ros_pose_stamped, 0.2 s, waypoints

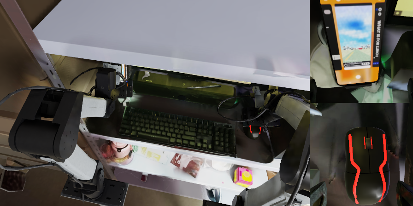R 347 -292 67, 37 -6 -93, 12 -99 11, 75. L 397 266 102, 86 14 -50, 14 -99 -2, 95. Camera -119 7 718, 58 11 -80, 20 -98 1
right_pose: {position: {x: 0.3469, y: -0.2923, z: 0.0666}, orientation: {x: 0.979, y: 0.069, z: 0.186, w: 0.042}}
right_gripper: {position: 0.0747}
left_pose: {position: {x: 0.3974, y: 0.2661, z: 0.1023}, orientation: {x: -0.864, y: -0.057, z: -0.498, w: 0.046}}
left_gripper: {position: 0.0952}

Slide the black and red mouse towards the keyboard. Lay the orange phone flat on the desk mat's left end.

right_pose: {position: {x: 0.3591, y: -0.3001, z: 0.0655}, orientation: {x: 0.980, y: 0.075, z: 0.175, w: 0.059}}
right_gripper: {position: 0.0795}
left_pose: {position: {x: 0.4272, y: 0.2759, z: 0.1227}, orientation: {x: -0.812, y: -0.076, z: -0.574, w: 0.075}}
left_gripper: {position: 0.0963}
